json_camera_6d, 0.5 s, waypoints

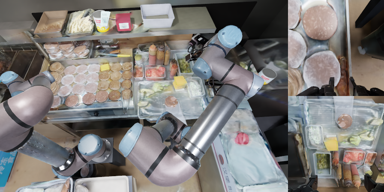R 292 -201 803, -2 1 100, -100 9 -2, 88. L -732 47 1050, 2 49 87, -2 87 -49, 30. Camera 1025, -2 -49 -87
{"right": {"position": [0.292, -0.201, 0.803], "rotation": [0.086, 0.996, -0.010, -0.996, 0.086, -0.022], "gripper": 0.088}, "left": {"position": [-0.732, 0.047, 1.050], "rotation": [1.000, 0.003, -0.026, -0.016, 0.873, -0.488], "gripper": 0.030}}

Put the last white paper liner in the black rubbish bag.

{"right": {"position": [0.292, -0.201, 0.803], "rotation": [0.086, 0.996, -0.010, -0.996, 0.086, -0.022], "gripper": 0.088}, "left": {"position": [-0.730, 0.077, 1.120], "rotation": [1.000, 0.003, -0.027, -0.016, 0.873, -0.488], "gripper": 0.030}}
